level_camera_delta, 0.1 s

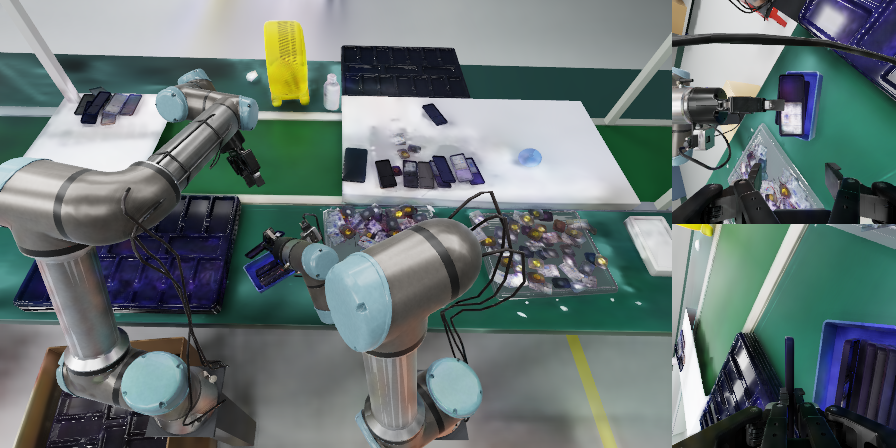R -171 921 552, -52 67 53, 47 74 -48, 8. L -206 813 692, 47 74 -48, -53 67 53, 67. Camera 1039, 2 82 57, 100 -3 0

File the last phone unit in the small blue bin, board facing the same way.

R500500500500500500492 L499498502500500500499
